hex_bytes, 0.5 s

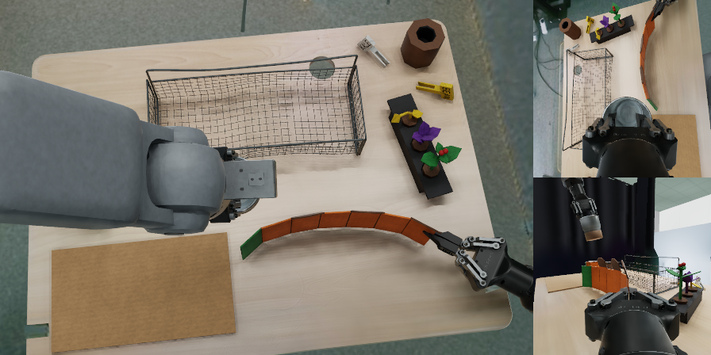R 261 1000 255, -87 2 50, 50 2 87, 2. L -41 838 280, 16 94 30, 4 30 -95, 37. Camera 1077, 0 94 33, 100 0 0

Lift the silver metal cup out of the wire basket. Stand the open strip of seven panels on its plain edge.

7C77FF8037FF80E7EEFFF7FC7FD7FE800800800739
